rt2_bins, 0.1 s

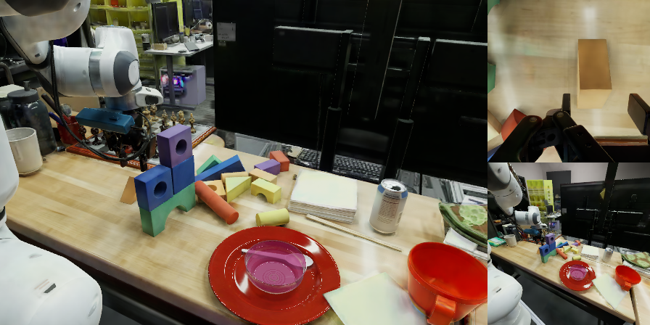R 443 281 86, 0 0 -100, -16 99 0, 60. Camera -79 -352 522, 76 44 -48, 51 -86 2

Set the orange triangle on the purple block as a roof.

0 128 128 123 128 128 128 82
